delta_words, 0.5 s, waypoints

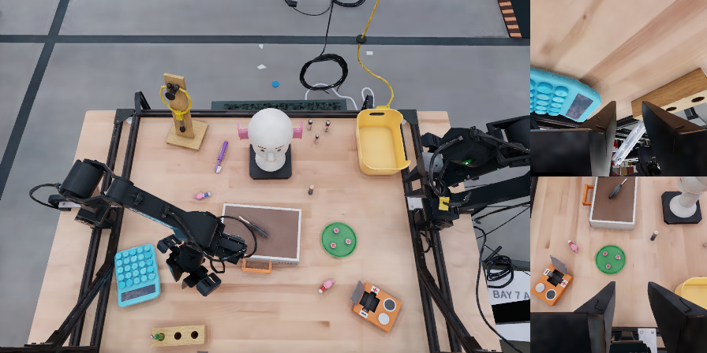R 307 741 301, -54 84 0, 2 1 100, 30. L -226 954 129, -37 80 -47, 73 -6 -68, 23. Camera 1031, -1 91 40, 100 1 0

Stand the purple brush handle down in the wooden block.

R right 0 tipaway 0 close 1 L right 29 down 14 away 163 tipaway 23 ccw 9 tipright 21 open 1
